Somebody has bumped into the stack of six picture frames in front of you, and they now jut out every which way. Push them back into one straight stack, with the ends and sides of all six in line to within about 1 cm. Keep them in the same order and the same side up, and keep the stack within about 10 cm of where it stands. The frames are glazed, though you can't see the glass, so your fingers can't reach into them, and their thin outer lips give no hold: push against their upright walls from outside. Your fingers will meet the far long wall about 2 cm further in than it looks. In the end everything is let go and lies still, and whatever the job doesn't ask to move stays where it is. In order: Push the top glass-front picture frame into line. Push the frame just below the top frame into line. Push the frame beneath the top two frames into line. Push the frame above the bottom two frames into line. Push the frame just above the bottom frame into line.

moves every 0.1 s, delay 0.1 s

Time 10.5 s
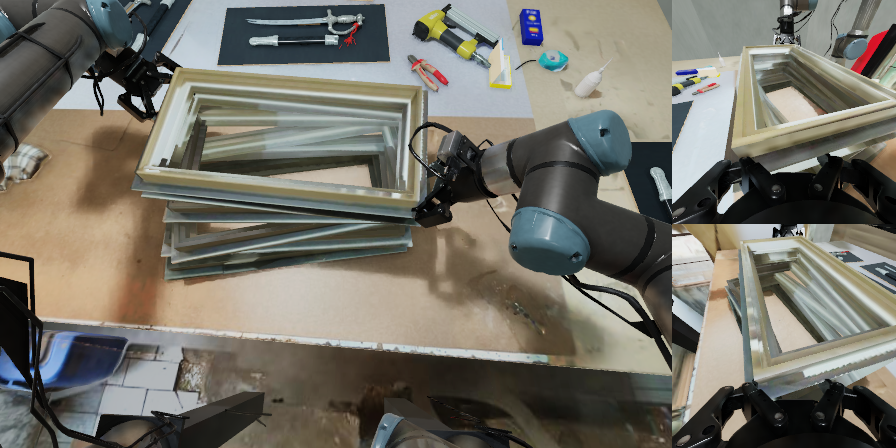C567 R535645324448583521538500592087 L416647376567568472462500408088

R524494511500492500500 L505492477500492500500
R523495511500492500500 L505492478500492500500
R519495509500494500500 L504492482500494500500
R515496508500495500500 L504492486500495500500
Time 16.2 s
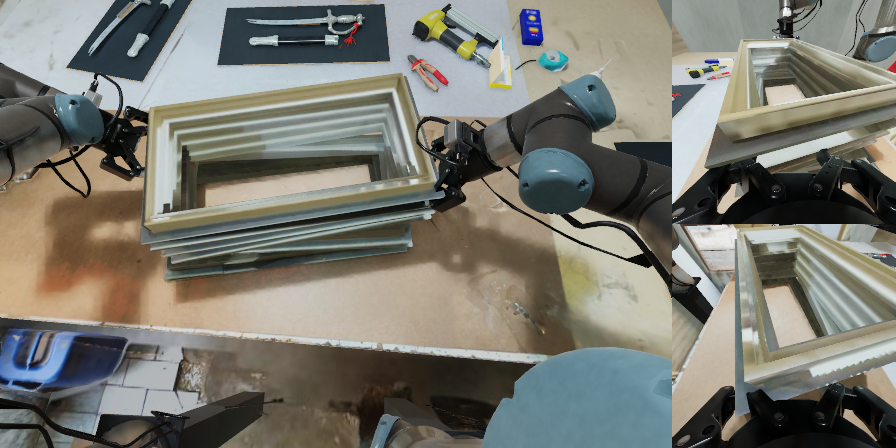C567 R539653332444583507512500599087 L409653350573568491488500401088

R498499500 L497500498
R498500500 L498500499
R498500500 L498500499
hold
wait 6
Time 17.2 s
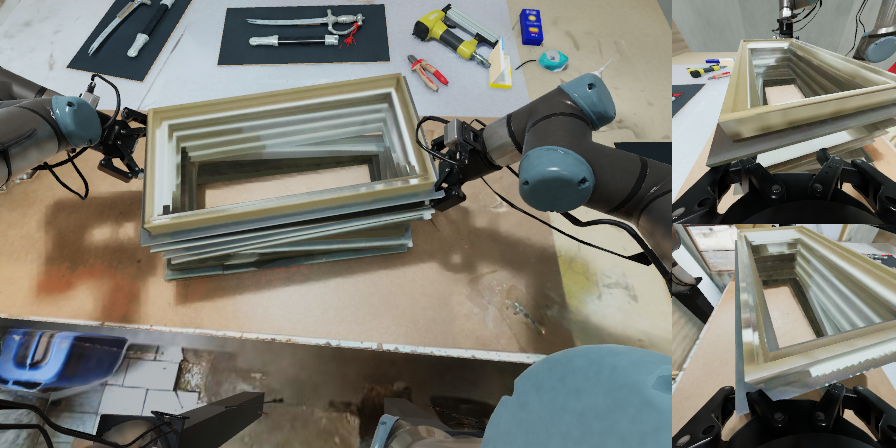C567 R539653332444583507512500599088 L409653349573568491489500401088

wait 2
R506500498 L500500503
R514500496 L499500506
R527500496 L486500506
R539500497 L473500505
R541503508500497500500 L468503494500497500500
R539506519500494502500 L466506482500493500500
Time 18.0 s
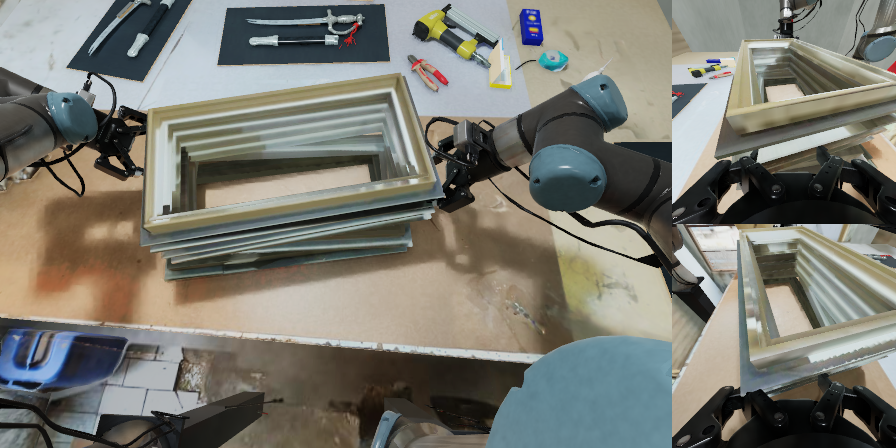C567 R544653332444582506511500599087 L406652350573568492489500401088

R525513540500486505500 L478512462500486500500
R512519557500479508500 L491516444500479500500
R500525575499472511500 L503520427500472500500
R490530588498467513500 L511524414500467500500
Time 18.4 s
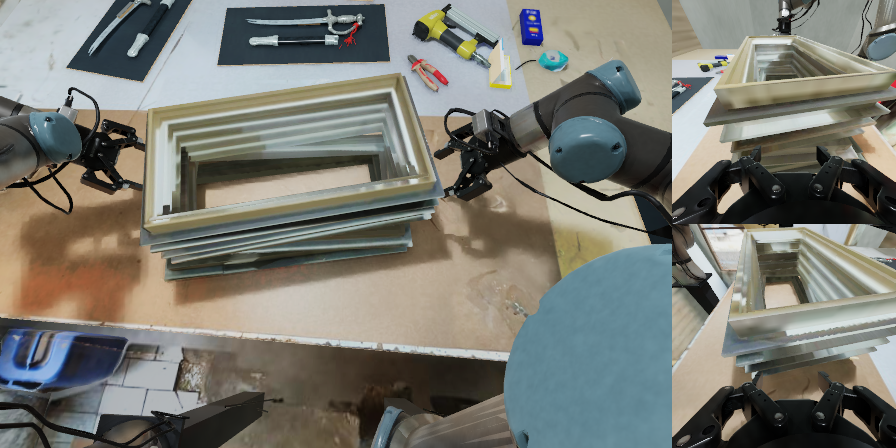C567 R551655340441580501501500600087 L400655343573569499499499400088

R484532591497465514500 L517525409500465499500
R480533591497465514500 L520525408500465499500
R477529575497470512500 L522520423501470499500
R476524559497476510500 L524515437501475499500
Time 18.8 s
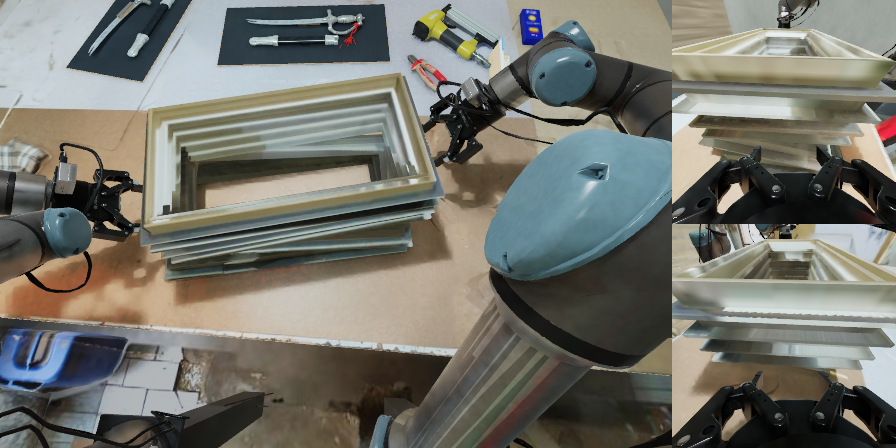C567 R548662362434573482474501596087 L403662322570569519527499404088

R472517536498484506500 L528509460501483499500
R469510519498490504500 L532504478500490499500
R467506505499495502500 L533502492500495500500
R467503497 L534500502
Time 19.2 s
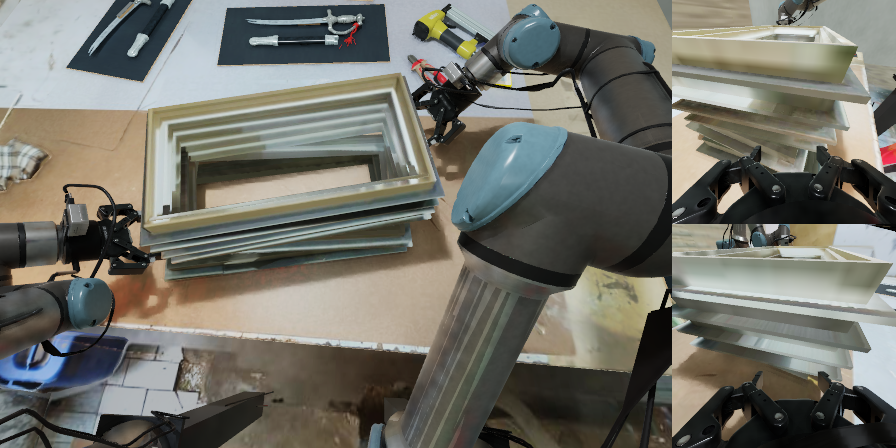C567 R541666373434568470459500591087 L409665311566568531542500409088

R472501492 L528500506
R477501490 L522501509
R484498490 L514500508
R489498490 L508500508
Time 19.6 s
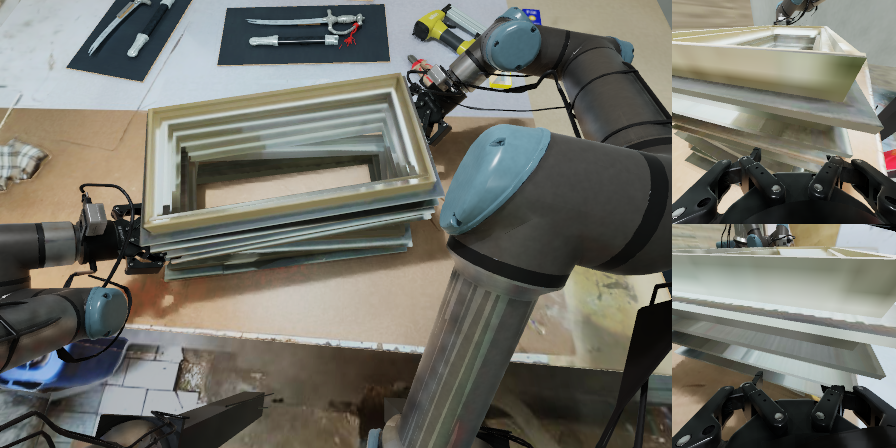C567 R534667372434568468457500590087 L416665311566569531543500410088

R493497492 L503498507
R496496493 L500497506
R497495492500501500500 L496496505500502499500
R497494491500502500500 L494495505
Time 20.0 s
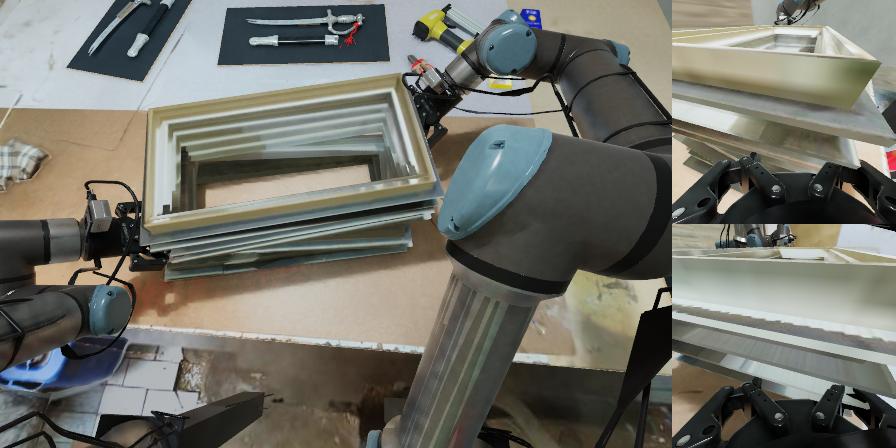C567 R532667370434568469457500590088 L417665313566569531543500410088

R497493488499503500500 L490494505500503499500
R497493487499504500500 L488494506500504500500
R497492485499505500500 L485494507500505500500
R496492483500506500500 L483493507501506500500
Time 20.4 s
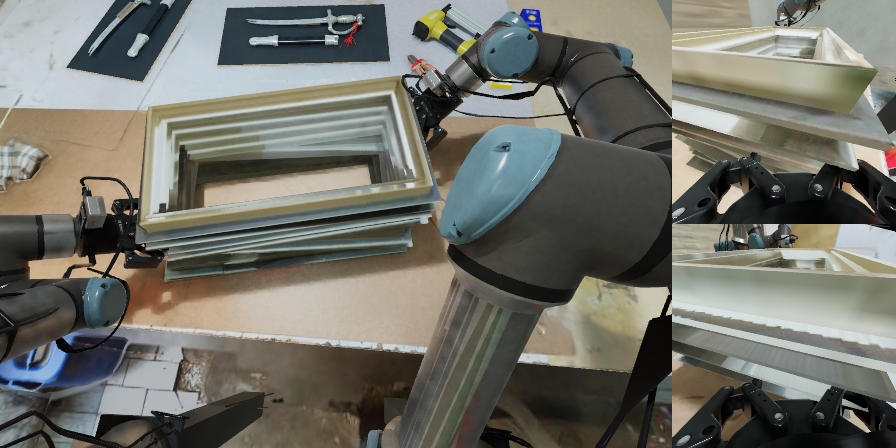C567 R531666368433568470459500591088 L415664314567569529541499409088

R496492482500506500500 L482493508501506500500
R495492481500507500500 L482493508501506500500
R495492481500507500500 L481493509501506500500
R495492480500507500500 L481492509500506500500
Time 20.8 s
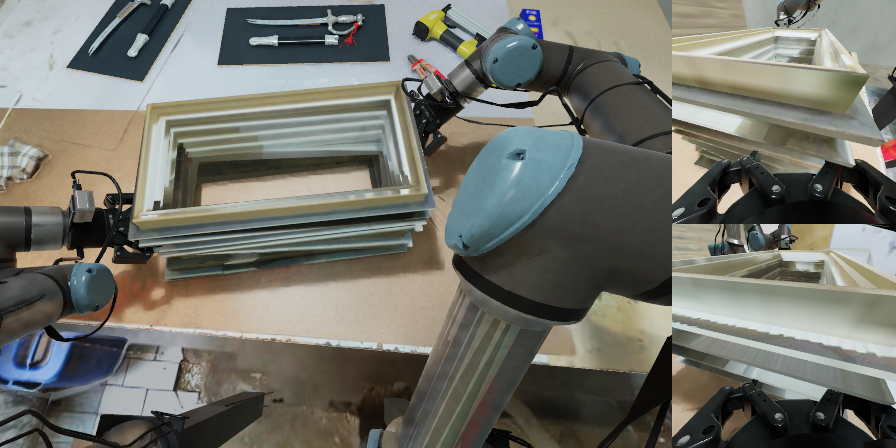C567 R530664364432568473464500593088 L411662315568569526537500407088

R496492483500506500500 L484493508500505500500
R497493486500504500500 L487493507500504499500
R498494490 L492494505500503499500
R499496494 L495496504
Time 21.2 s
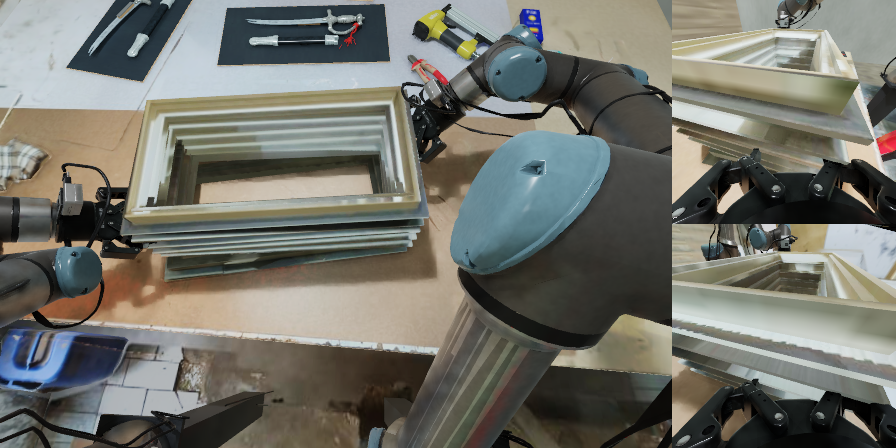C567 R529663360430568477468500595088 L407661317569569523533499405088

R499497496 L498497502
R500498498 L499497502
R500498498 L500498502
R500498498 L500498502
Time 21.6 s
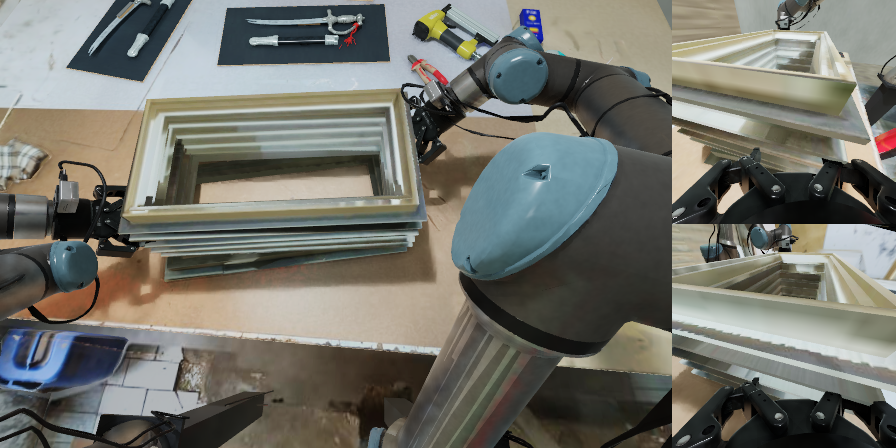C567 R529662359430568477469500595088 L406661317569568522531499405088

R500498499 L500498502
R500498499 L500498502
L500498501
L500498501
L500498501
L500499501
L501499501
hold
R508498502 L501500498
R516498506 L502500495
R529498508 L489500493
R540500510 L476500490
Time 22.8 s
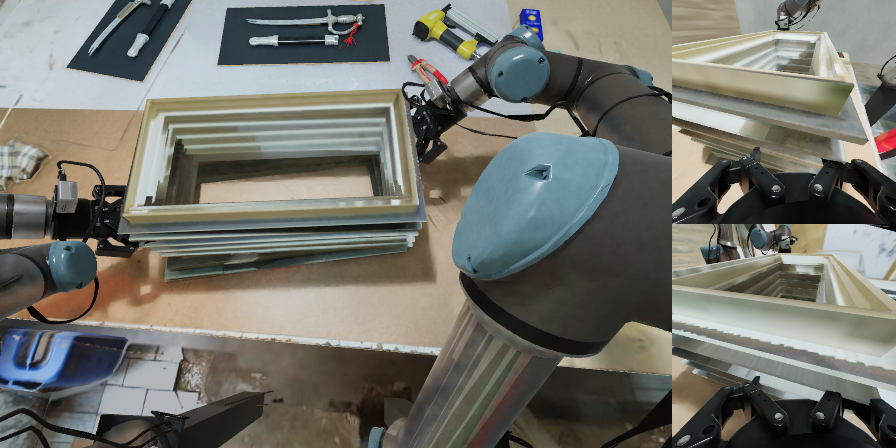C567 R530662359430568477469500595087 L406660317570568522531499405088

R543503500499504500500 L467503500500503500500
R543505489499507500500 L463506511500506500500
R534510466499515500500 L471512535500514500500
R524515446500521499500 L479519555500521500500
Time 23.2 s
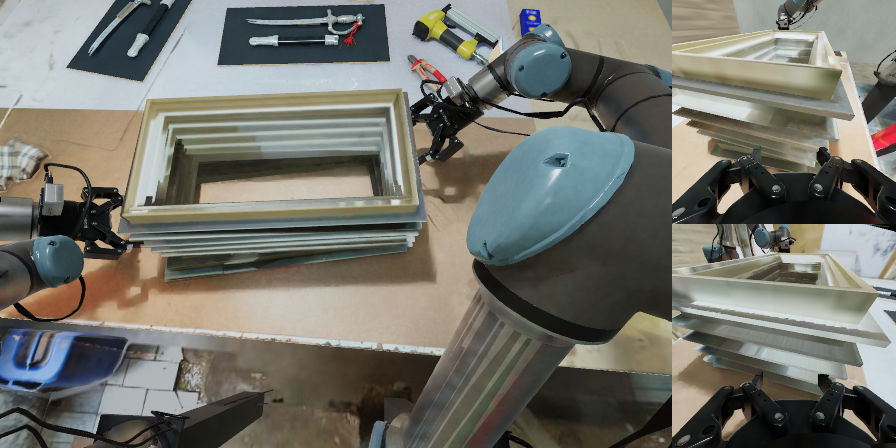C567 R539662360429568479471500596087 L399661317570568521529500404088

R516519426500529499500 L487525575500528500500
R510523412500534499500 L492529589500534500500
R504524407500535500500 L497531593500535499500
R500524406500535500500 L500532593500536499500
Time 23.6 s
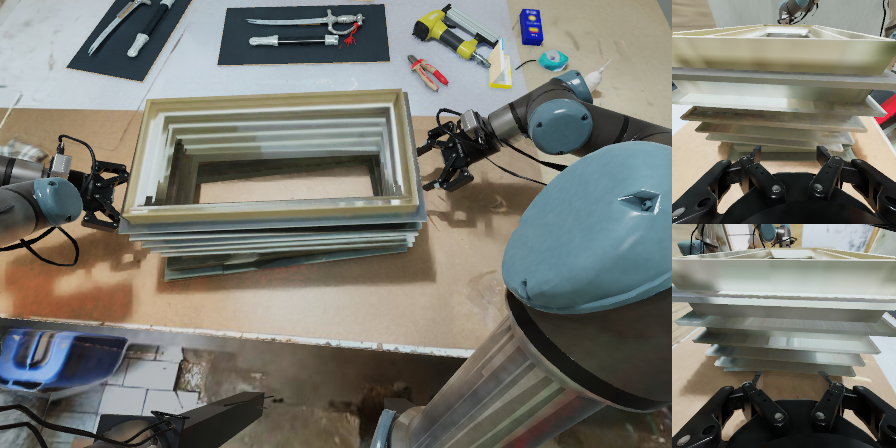C567 R544667345427568494492500600087 L395666333572569506509500400088

R494520420500530500500 L506527579500530499500
R490516434500525500500 L510523564500525499500
R481511455500517500500 L520516543500517500500
R474506472500510500500 L527511526500510500500
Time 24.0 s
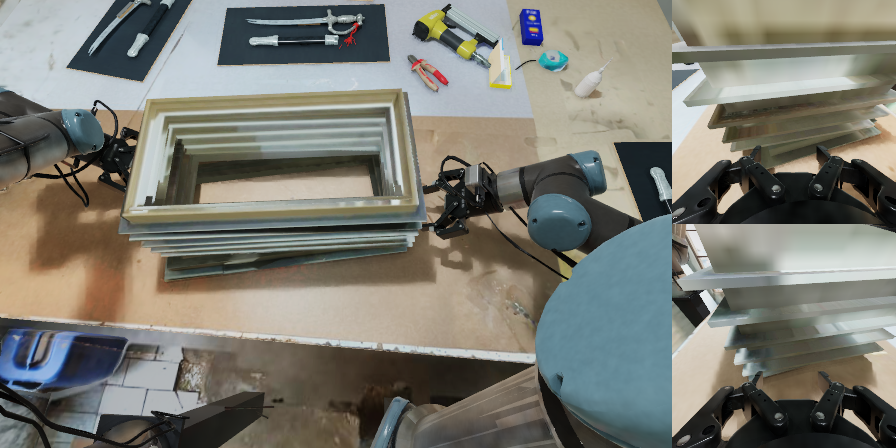C567 R543672325428568513518500598087 L395672353572568487483500402088

R470503486500505500500 L532507513499505500500
R468501494 L534504504
R471500500 L529503499
R475500503 L524502495
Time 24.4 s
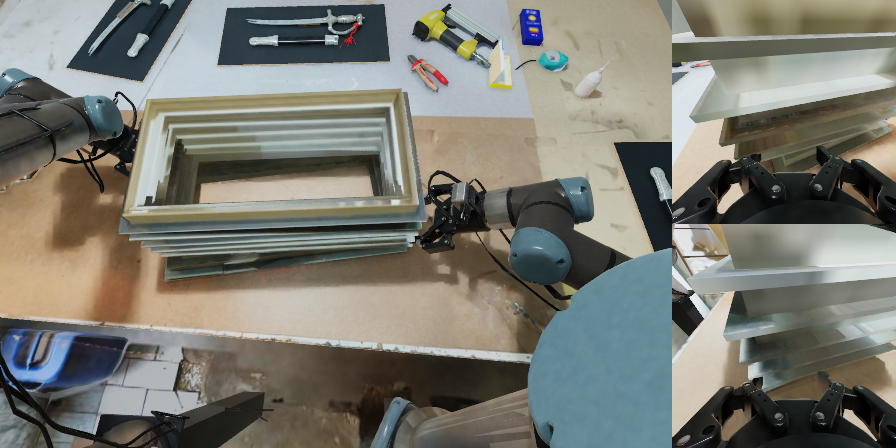C567 R537673320429568518524500597087 L402674358571568483476500403088

R481500505 L516501494
R486500505 L510499494
R491500504 L505498494
R495500502 L502497495
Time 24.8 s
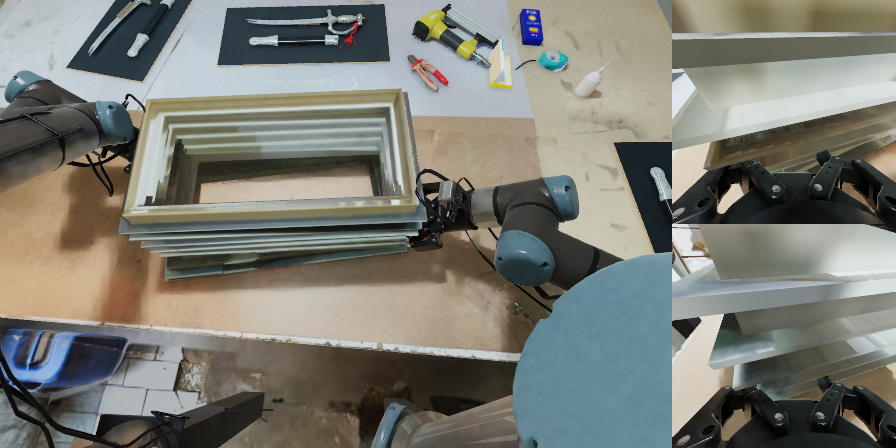C567 R531673321429568518524500597087 L406674356571568482476499403088

R497499502 L500496494
R498498501500499500500 L498496493500499500500
R498498501 L496495490
R498498500500498500500 L495495489500498500500
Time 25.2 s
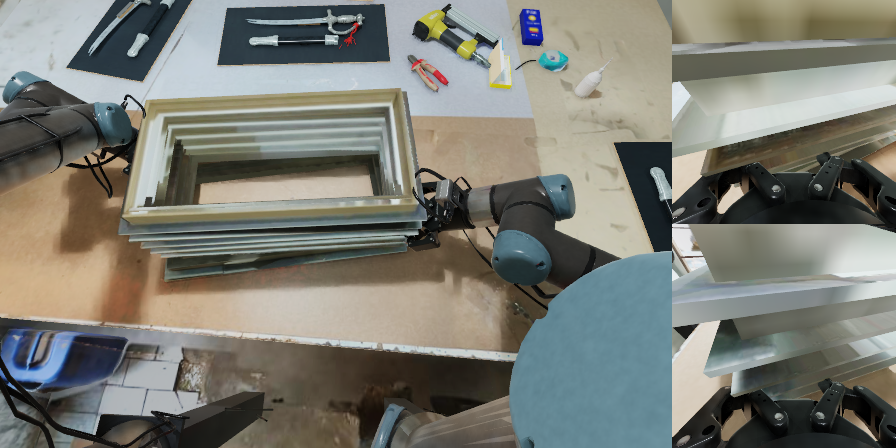C567 R531673322429568517524500597088 L406673355571568482476499403088

R497498499 L494495488
R497498499500497500500 L493495487500497500500
R497498499500497500500 L493495487500497500500
R497498499500497500500 L492496486500497500500
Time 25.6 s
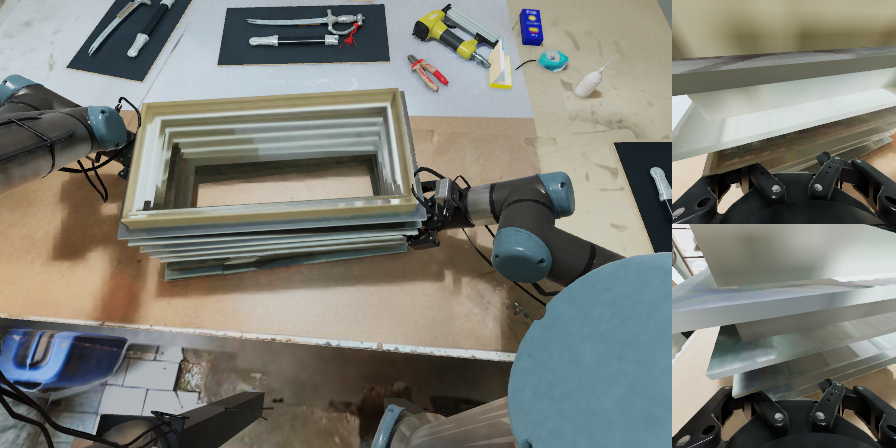C567 R530672322429568516523500597088 L405672352571568484478500402088

R497498499500497500500 L492496486500497500500
R497498499500497500500 L492496486500497500500
R497498499500497500500 L492496486500497500500
R497498498500497500500 L492495486500497500500
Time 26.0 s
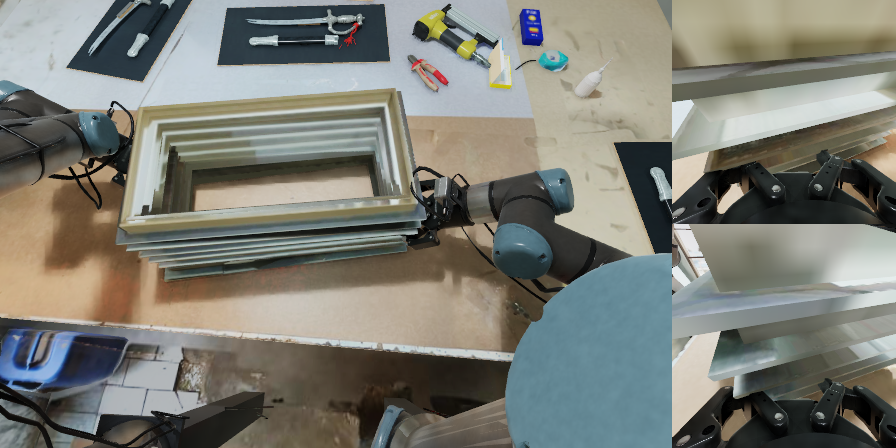C567 R529672322428568515520500598088 L403671349572568486480500402088

R497498498500497500500 L493495486500497500500
R497499498500497500500 L493495486500497500500
R497499498500497500500 L494495487
R498499499 L495496489499497500500
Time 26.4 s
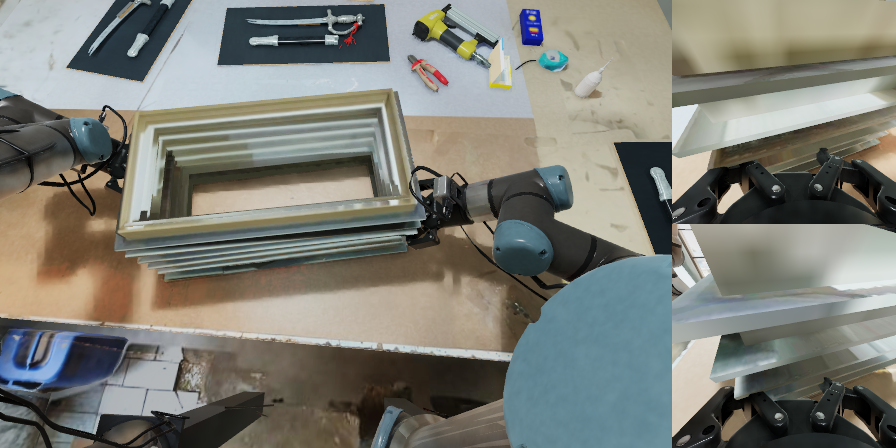C567 R529672322428568513518500598088 L401670346572568488483500401088

R498499499 L496497492
L497498494
L499499496
L499500498
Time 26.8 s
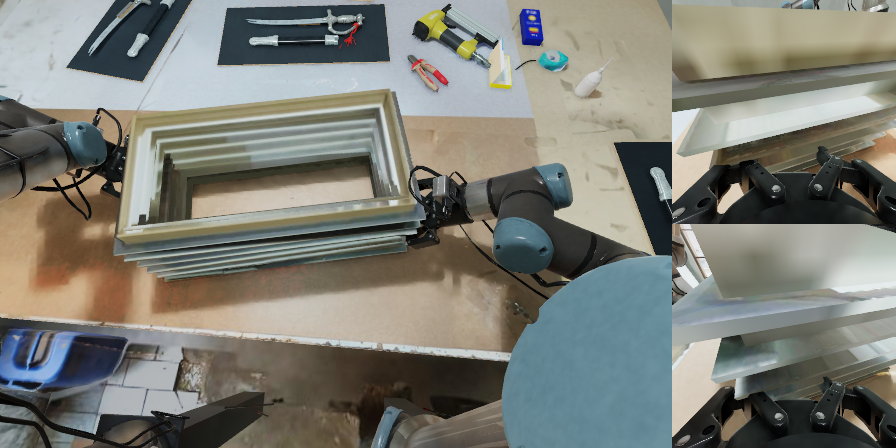C567 R529671322428568512516500599088 L400669344572568489485500401088

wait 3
R507500497 L500500503
R514501495 L500500506
R527501494 L487500506
R539501495 L474501506
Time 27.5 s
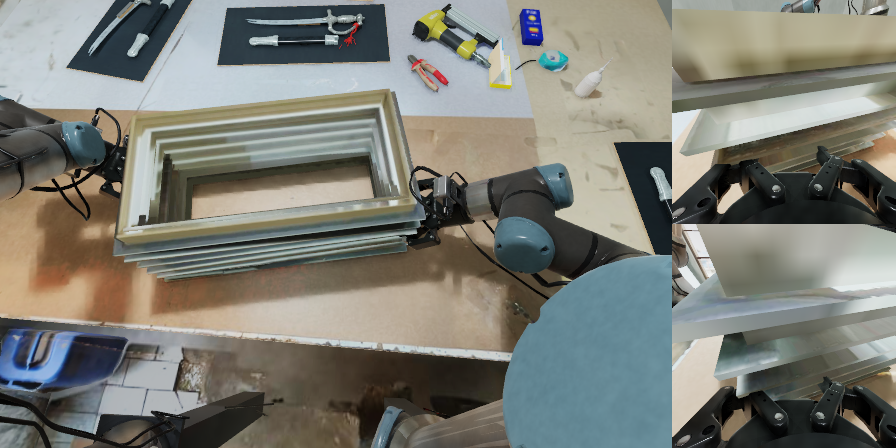C567 R529671321427568512516500599087 L400669344572568489485500401088

R554491499 L455493501
R565482503 L440484497
R569466505 L434468495
R569454506 L433456493
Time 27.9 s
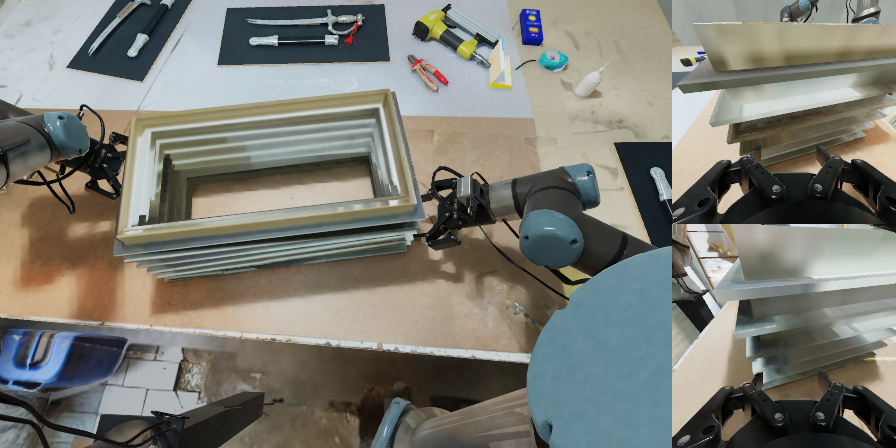C567 R541670321427568512516500599087 L391667345572568489485499401088

R557452505 L444454493
R545455504 L456455494
R530467502 L471468496
R518479501 L483479498
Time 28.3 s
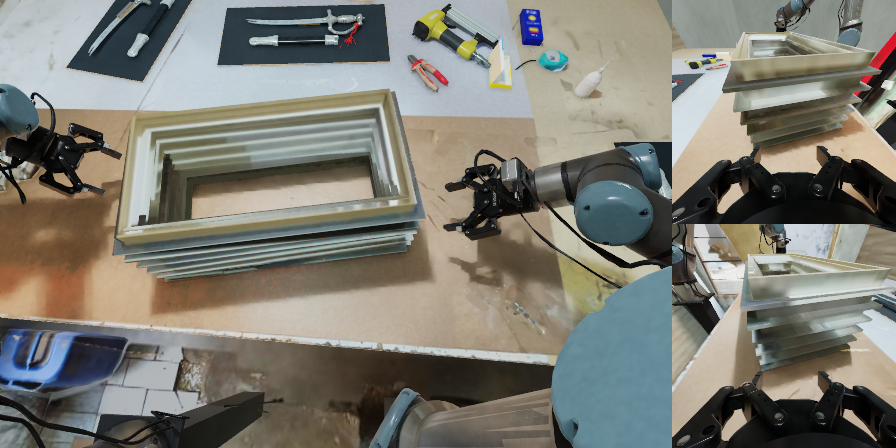C567 R555659322427568512516500599087 L377657343572568489485499401088

R510488500 L491488499
R506494499 L496494500
R503497499 L498497500
R502499499
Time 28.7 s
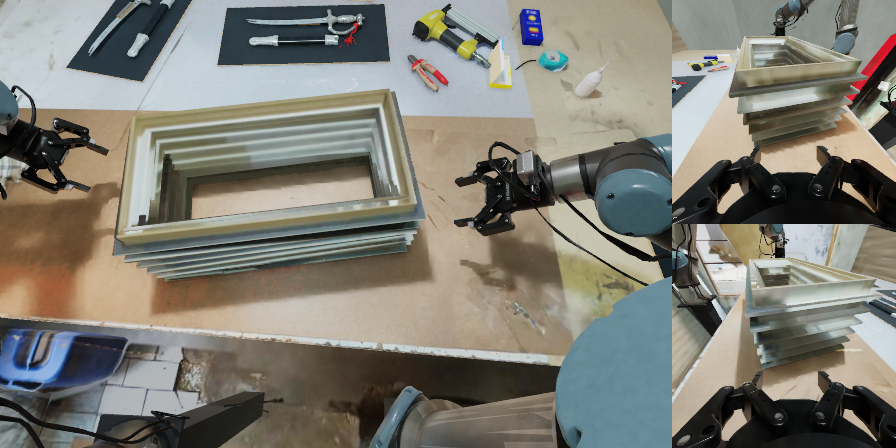C567 R558656323427568512516500599087 L373653343572568489485499401088

R502499499
hold
hold
hold
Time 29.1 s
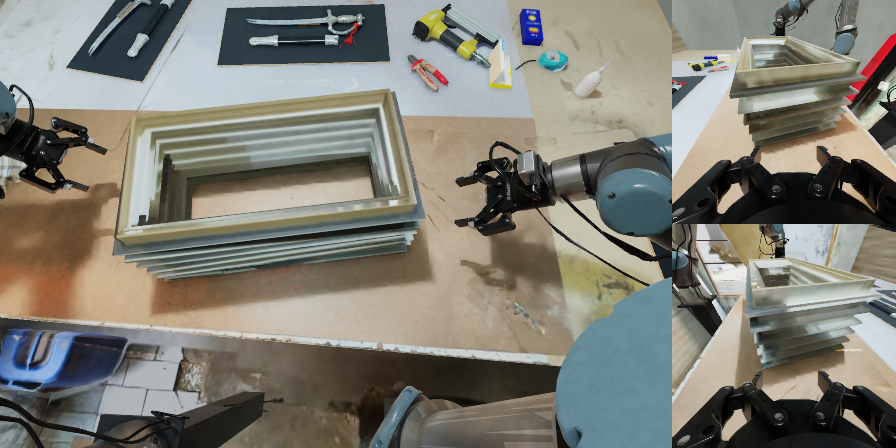C567 R558655323427568512516500599087 L373652343572568489485499401088

hold
hold
hold
hold
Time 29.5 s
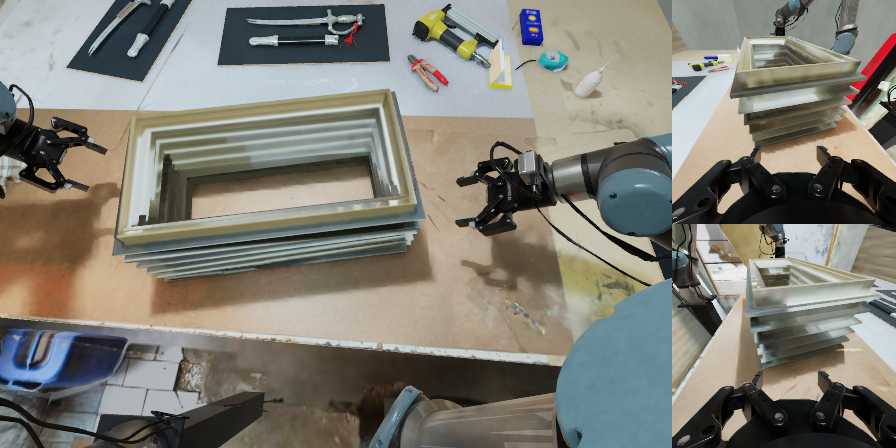C567 R558655323427568512516500599087 L373652343572568489485499401088

hold
hold
hold
hold
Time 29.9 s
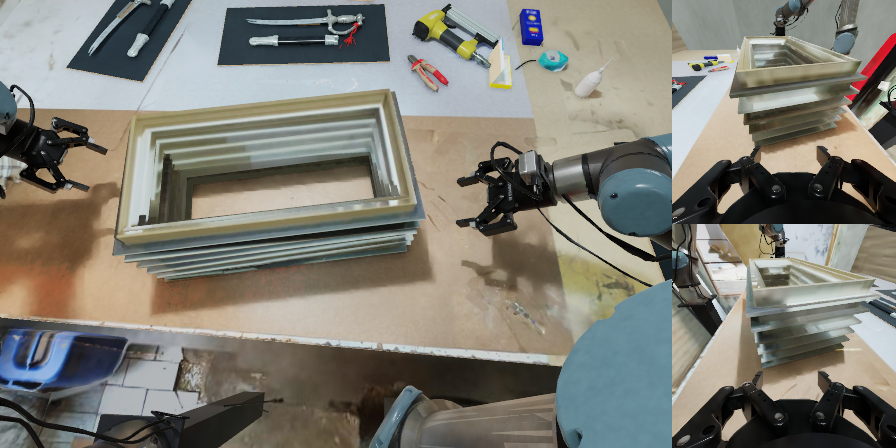C567 R559655322428568512516500599087 L373653343572568489485499401088

hold
hold
hold
hold
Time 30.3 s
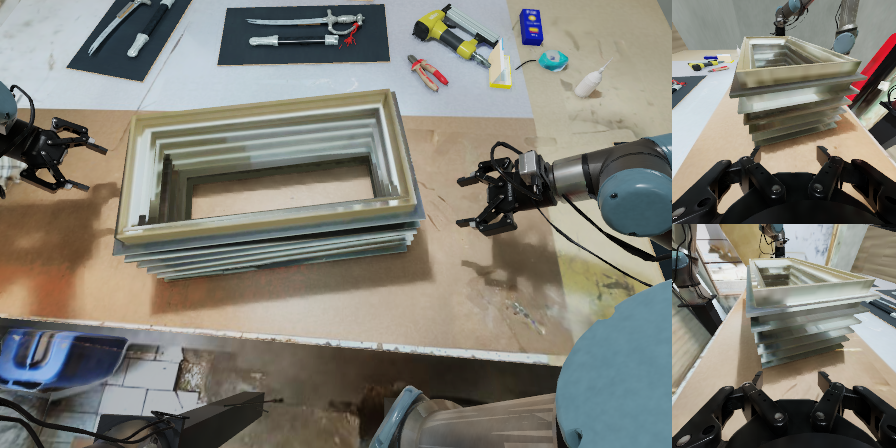C567 R559655322428568512516500599087 L373653343572568489485499401088

done
